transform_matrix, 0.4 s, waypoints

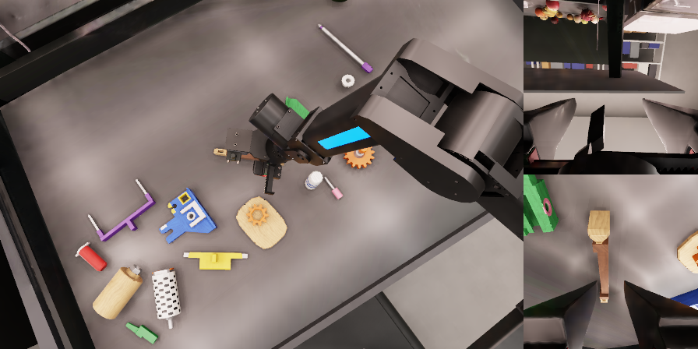R 450 -73 51, 28 30 -91, -73 69 0, 29. L 246 258 457, 99 4 -12, -4 100 -4, 84. Camera 298 22 767, 16 -11 -98, -58 -81 -1
right matrix: -0.628 -0.725 0.282 0.450 -0.661 0.688 0.299 -0.073 -0.411 0.001 -0.912 0.051; gripper: 0.029
left matrix: -0.117 -0.042 0.992 0.246 -0.048 0.998 0.036 0.258 -0.992 -0.044 -0.118 0.457; gripper: 0.084

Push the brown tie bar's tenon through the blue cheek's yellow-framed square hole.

right matrix: -0.630 -0.725 0.278 0.453 -0.660 0.689 0.299 -0.075 -0.408 0.005 -0.913 0.044; gripper: 0.028
left matrix: -0.117 -0.041 0.992 0.246 -0.048 0.998 0.036 0.258 -0.992 -0.044 -0.118 0.457
